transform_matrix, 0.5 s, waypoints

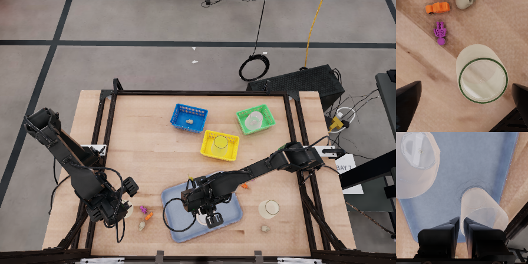R -187 -7 84, -15 20 -97, -93 -35 8, 4. L -178 296 110, -5 -9 -99, -64 77 -4, 79. Camera -302 16 1030, 41 0 -91, 0 -100 1
right matrix: 0.321 -0.935 -0.151 -0.187 -0.917 -0.347 0.196 -0.007 -0.235 0.076 -0.969 0.084; gripper: 0.004
left matrix: -0.770 -0.636 -0.055 -0.178 -0.630 0.771 -0.092 0.296 0.101 -0.036 -0.994 0.110; gripper: 0.079

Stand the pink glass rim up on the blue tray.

right matrix: 0.320 -0.935 -0.153 -0.187 -0.917 -0.346 0.196 -0.006 -0.236 0.077 -0.969 0.076; gripper: 0.000
left matrix: -0.784 -0.621 -0.023 -0.183 -0.620 0.784 -0.037 0.302 0.041 -0.014 -0.999 0.106; gripper: 0.080
